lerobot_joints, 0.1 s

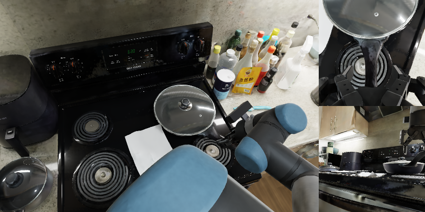R joints -250 -79 120 -134 -67 -85, 378 -378 167, 38 10 -92, 26 -97 0, 73. Camera 159 5 847, 54 -26 -80, -42 -91 1
{"j1.pos": -250.4, "j2.pos": -79.3, "j3.pos": 120.5, "j4.pos": -133.6, "j5.pos": -67.1, "j6.pos": -85.0, "grip.pos": 86}

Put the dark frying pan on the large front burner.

{"j1.pos": -246.6, "j2.pos": -70.6, "j3.pos": 122.2, "j4.pos": -145.4, "j5.pos": -67.4, "j6.pos": -81.0, "grip.pos": 86}
